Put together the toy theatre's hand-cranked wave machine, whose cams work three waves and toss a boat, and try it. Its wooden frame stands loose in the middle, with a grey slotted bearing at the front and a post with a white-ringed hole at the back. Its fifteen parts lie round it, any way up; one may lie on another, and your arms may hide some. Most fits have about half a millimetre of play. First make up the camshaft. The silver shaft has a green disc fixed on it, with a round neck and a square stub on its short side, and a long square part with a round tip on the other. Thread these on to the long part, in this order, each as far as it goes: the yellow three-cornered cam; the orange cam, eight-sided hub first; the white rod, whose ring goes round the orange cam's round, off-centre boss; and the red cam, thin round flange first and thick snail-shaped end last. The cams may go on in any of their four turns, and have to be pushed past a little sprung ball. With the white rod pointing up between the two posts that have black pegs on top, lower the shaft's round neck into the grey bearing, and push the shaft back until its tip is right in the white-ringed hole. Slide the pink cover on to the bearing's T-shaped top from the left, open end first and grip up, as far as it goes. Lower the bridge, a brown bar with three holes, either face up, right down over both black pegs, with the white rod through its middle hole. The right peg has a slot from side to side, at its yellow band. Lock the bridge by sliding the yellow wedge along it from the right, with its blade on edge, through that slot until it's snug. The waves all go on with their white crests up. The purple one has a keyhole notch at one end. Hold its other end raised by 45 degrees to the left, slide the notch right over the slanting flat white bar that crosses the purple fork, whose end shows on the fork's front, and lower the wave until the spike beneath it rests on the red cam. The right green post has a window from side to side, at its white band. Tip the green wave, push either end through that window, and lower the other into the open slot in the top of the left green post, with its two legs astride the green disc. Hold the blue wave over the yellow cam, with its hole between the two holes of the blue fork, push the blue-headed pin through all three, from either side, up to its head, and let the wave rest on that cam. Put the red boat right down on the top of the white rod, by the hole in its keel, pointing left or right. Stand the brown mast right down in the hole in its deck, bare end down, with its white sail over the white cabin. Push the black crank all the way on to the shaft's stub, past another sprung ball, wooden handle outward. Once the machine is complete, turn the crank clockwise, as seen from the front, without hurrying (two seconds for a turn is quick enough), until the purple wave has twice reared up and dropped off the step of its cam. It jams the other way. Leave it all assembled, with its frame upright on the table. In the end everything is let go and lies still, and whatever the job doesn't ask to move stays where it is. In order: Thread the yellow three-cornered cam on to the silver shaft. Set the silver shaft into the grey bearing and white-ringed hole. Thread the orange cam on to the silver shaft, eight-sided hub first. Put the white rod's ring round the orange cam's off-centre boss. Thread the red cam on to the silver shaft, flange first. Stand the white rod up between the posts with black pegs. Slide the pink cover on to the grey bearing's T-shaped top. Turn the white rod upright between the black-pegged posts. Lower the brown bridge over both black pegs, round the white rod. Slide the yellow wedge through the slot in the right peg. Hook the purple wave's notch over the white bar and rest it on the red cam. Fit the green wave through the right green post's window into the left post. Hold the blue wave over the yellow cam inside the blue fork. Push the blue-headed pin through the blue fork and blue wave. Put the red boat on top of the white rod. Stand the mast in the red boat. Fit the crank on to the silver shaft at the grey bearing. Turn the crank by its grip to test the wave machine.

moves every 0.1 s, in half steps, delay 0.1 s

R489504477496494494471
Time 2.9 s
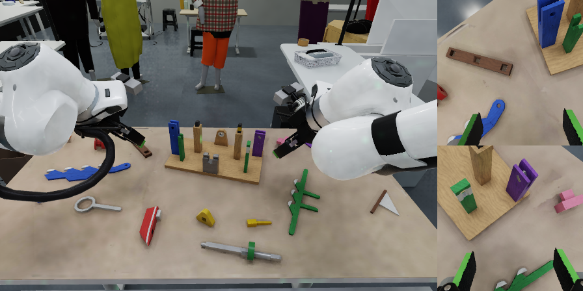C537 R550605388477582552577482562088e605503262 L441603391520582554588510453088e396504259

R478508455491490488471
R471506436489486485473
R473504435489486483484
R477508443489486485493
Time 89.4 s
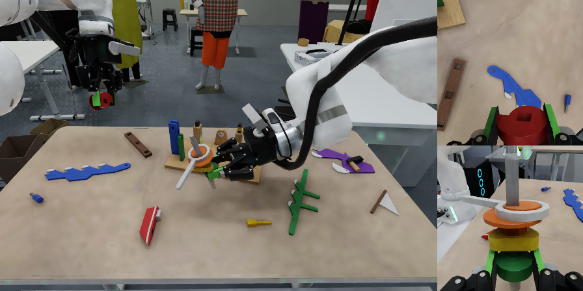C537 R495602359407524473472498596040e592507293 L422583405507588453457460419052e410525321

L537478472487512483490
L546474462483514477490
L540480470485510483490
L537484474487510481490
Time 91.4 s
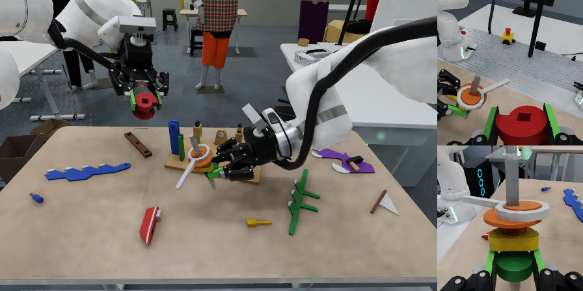C537 R495602359407524473472498596040e592507293 L464564369533537413410486459052e410525321

L540484464487502477490
L542488468489500477490
L548482464490500469490
L542486464489500475490
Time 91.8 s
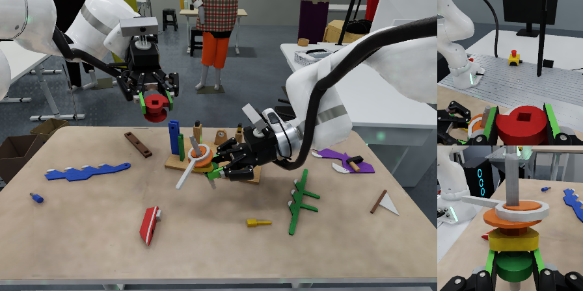C537 R495602359407524473472498596040e592507293 L473560361537522410408500462052e410523319

L542492466491500478490
L546486462490498469490
L542490466489498475490
L540498468491496480490
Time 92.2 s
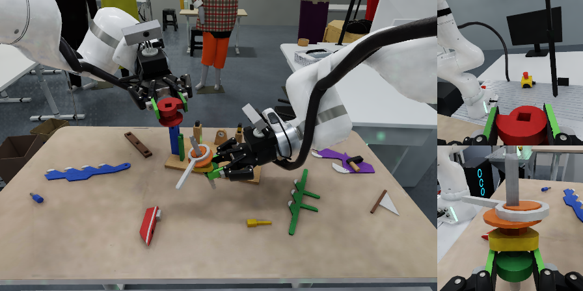C537 R495602359407524473472498596040e592507293 L480558354539510409408512462052e411521316

L535494474493496478490
L538498470491496480490
L529502477493498486490
L520508491497498490490
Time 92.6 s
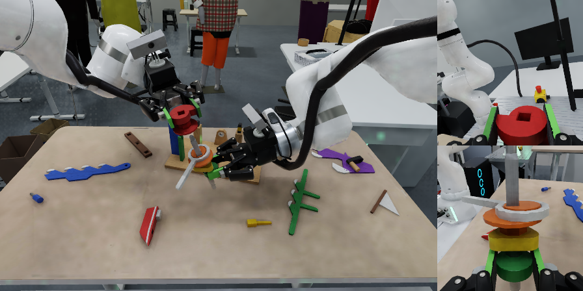C537 R495602359407524473472498596040e592507293 L488558347541498409411522460052e412520314

L514514499498498494490
L512518501
L512514499498498496490
L510512501
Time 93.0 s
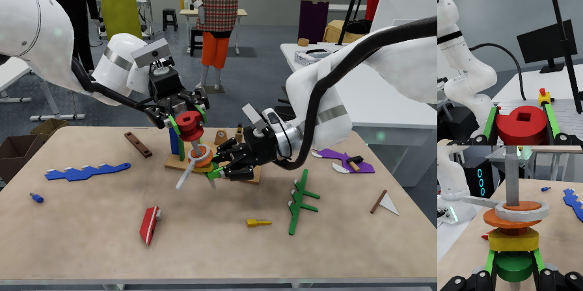C537 R495602359407524473472498596040e592507293 L489561347541497409412524459052e412520315

L510512499498498494490
L510512501
L510510501
L508504502
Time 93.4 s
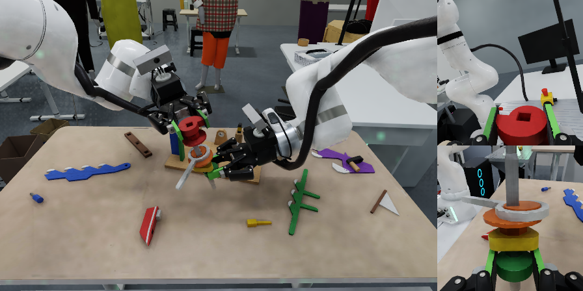C537 R495602359407524473472498596040e592507293 L491564346542495409413526459052e413521315

L504500502
L504500502
L504500502
L504500502
L504500502
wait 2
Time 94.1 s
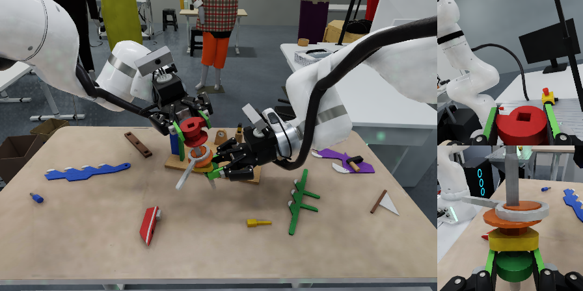C537 R495602359407524473472498596040e592507293 L491564346542495409413526458052e413521315

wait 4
L493502512
L489504521502500498490
L485504523
L489502511
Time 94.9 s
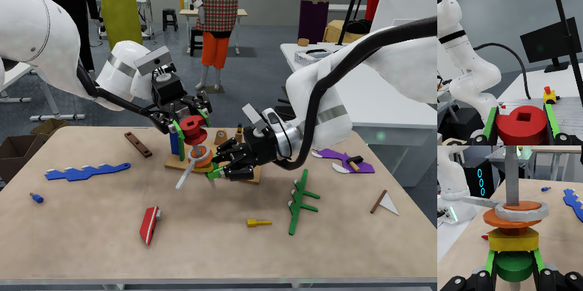C537 R495602359407524473472498596040e592507293 L490564349543495410414527458052e413522317

L492500508
L491500510502500498490
L489502513
L489504511
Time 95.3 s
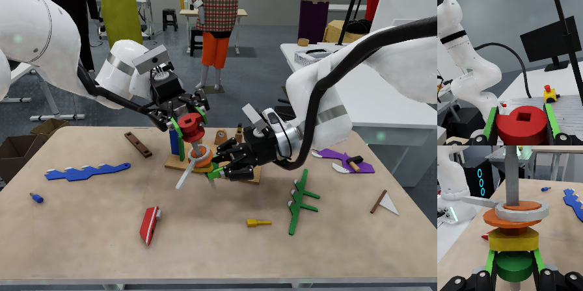C537 R495602359407524473472498596040e592507293 L489564352543495410414529458052e413524319

L489504511
L491502510
L494500504
hold
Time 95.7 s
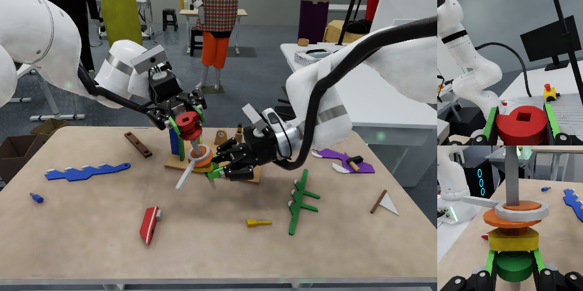C537 R495602359407524473472498596040e592507293 L488565354543495410414529458052e413525320

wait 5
L498504500
L500508500
L502512500
L504516502
L504514502
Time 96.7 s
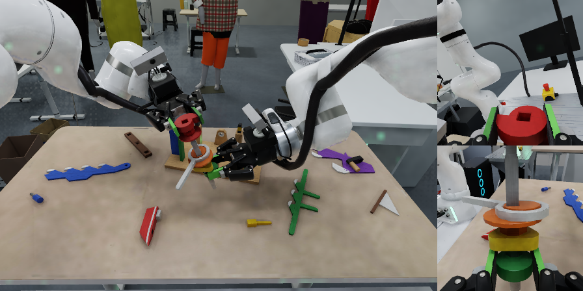C537 R495602359407524473472498596040e592507293 L487566353542495410414528458052e413525320

L506514502
L506514502
L506514502
L504514502
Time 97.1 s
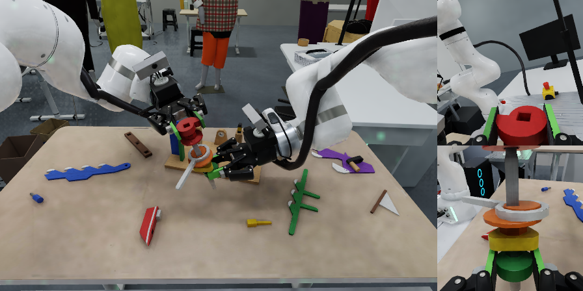C537 R495602359407524473472498596040e592507293 L488569354542495410414528458052e413526321

L506514502
L506512502
L506514502
L504516504
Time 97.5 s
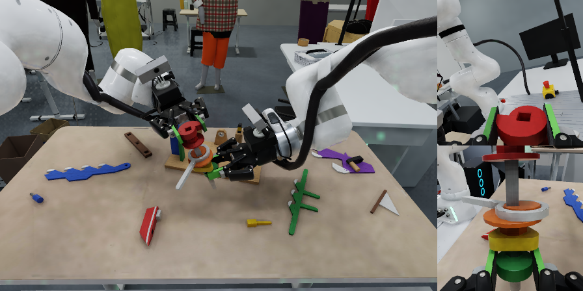C537 R495602359407524473472498596040e592507293 L489571354542495410414528458052e414527322

L506514502
L506516502
L506514502e493508510
L506514502e491508510
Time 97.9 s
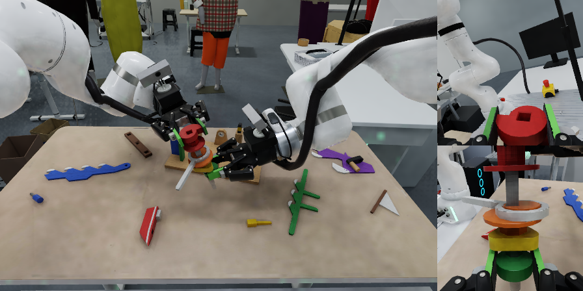C537 R495602359407524473472498596040e592507293 L489573354542495410414528458052e414528323

L506514504
L506516502
L506516502
L506518502
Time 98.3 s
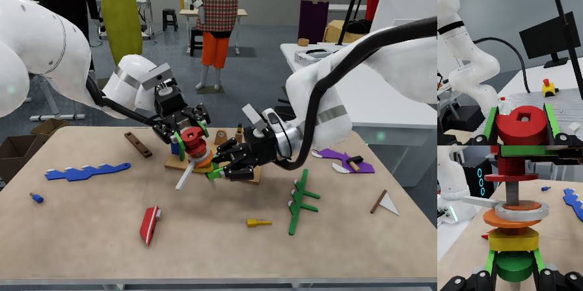C537 R495602359407524473472498596040e592507293 L490575354542495410414528458052e413529324

L508522504
R498496500 L508522504
R498494500 L510526505
R498492498 L510528503
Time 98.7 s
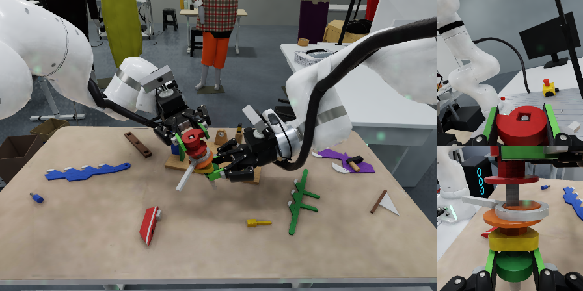C537 R495603360407524473472498596040e592507293 L490576354542494409414529458052e413530325

R498492498 L510530503
R498492500 L500500500500500500490
R498492500 L500500500
hold
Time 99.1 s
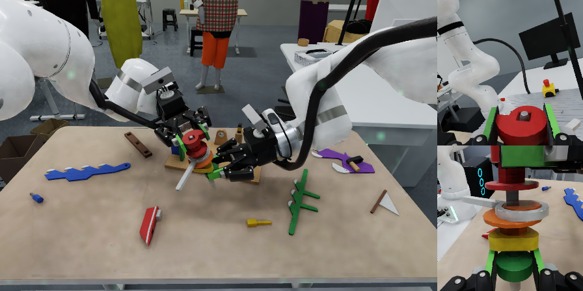C537 R495601359407524473472498596040e592507293 L490576354542494409414529458052e413530325

R504508500 L504514500
R504510500 L504514500
R502506502 L504510502
R502504502 L502508502
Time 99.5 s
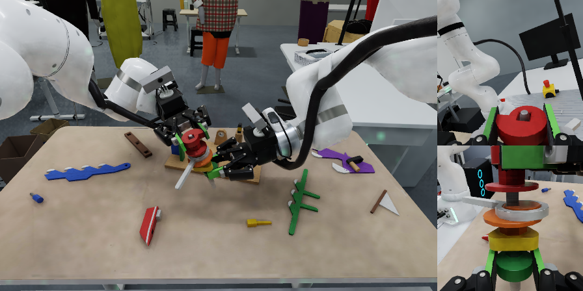C537 R495601359407523473472498596040e592507293 L490576354542493409414529458052e413530325

R502504502 L502508502
L502506500
L502504500
hold
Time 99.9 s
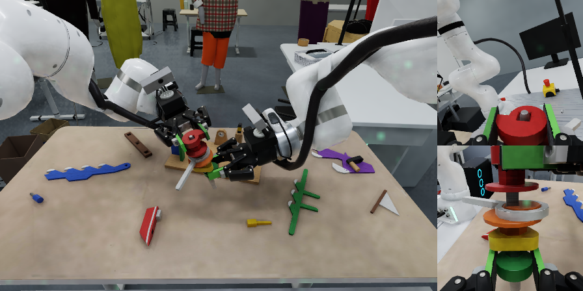C537 R495602359407524473472498596040e592507293 L490577354542494409414529458052e413530325

hold
L504510500
L506518502
L506524502
R496494500 L508528502
R496490498 L508530500
R496488498 L510532503504500502490
